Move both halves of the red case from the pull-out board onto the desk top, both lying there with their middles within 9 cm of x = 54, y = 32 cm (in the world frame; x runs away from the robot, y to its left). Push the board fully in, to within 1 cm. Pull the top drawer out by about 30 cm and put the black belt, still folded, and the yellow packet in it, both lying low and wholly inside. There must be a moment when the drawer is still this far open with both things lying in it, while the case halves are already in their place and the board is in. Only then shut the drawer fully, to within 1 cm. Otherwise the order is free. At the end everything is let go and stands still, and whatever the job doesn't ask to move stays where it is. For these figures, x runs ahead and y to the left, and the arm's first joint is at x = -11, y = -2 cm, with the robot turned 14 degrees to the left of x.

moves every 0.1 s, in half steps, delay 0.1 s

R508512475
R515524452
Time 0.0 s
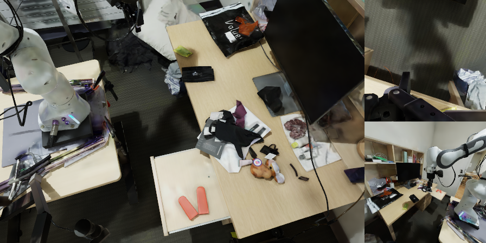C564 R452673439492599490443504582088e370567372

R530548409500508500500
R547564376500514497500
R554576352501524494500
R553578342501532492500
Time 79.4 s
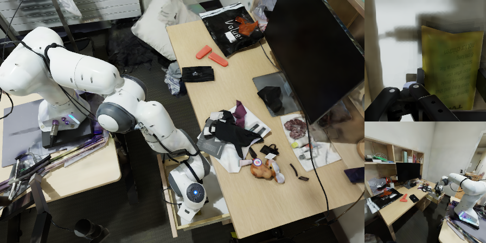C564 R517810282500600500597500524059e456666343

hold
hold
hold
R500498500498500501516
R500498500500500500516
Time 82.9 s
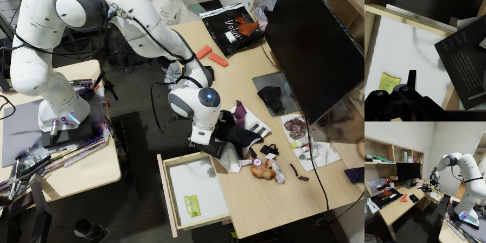C564 R524739343498600500583502556075e445597381

R544478654500442497500
R547484652500442497500
R553492653500442497500
R561496653500442497500
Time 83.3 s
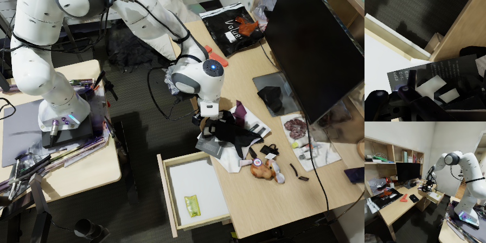C564 R528736369498600500565501576075e442595389

R564504654500442497500
R570512652500442497500
R573526652498442497500
R575534652498442497500
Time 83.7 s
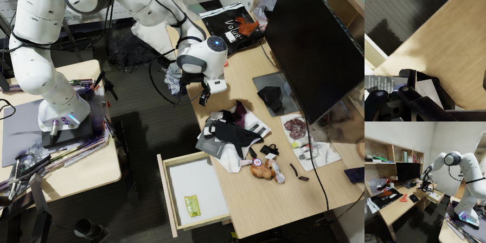C564 R533735395499600501542500591075e441597396

R578542653498442497500e544584539
R579546654499442498500e548594538
R581550653499442498500
R582552654500442497500
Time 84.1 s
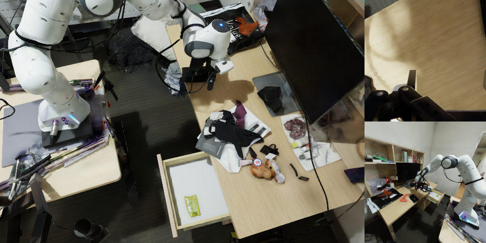C564 R539739419499600500516500599075e445605402

R580554646500456497500
R577554638500468497500
R570548608500480497500
R563542583500488497500
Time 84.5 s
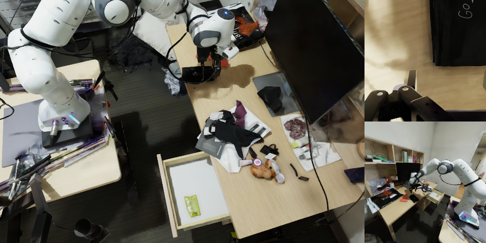C564 R545744441498600500496500600075e449617408

R550532547500494497500
R542522523
R533514512
R528510506
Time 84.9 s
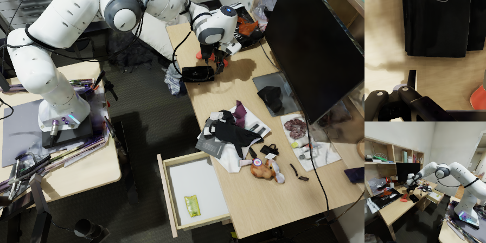C564 R549748448498600500492500600075e451626411

R525508503
R523508500
R520508502
R515504503
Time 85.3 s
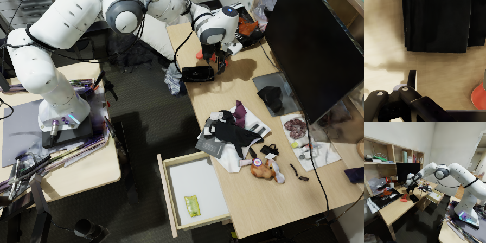C564 R550749448499600499493500600075e451628411

R509502508
R503498508
R499496506
R497496502
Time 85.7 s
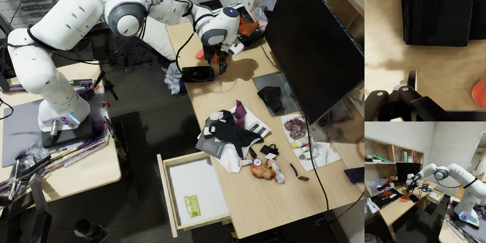C564 R552749449500600500493500600075e452630411

R497498500
R496498498
R496498498
R496498498
R496498498
R496498498
R496498498
R496498498
R495516494500500500462
R495534491500500500462
